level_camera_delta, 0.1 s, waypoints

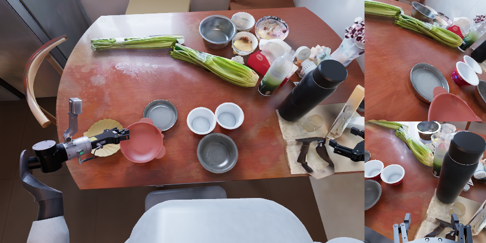R 444 561 174, -37 59 72, 89 0 45, 71. L -210 751 258, 72 50 48, 70 -52 -50, 7. Camera 822, 0 93 37, 100 0 0

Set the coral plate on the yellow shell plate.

L454498508498500498493
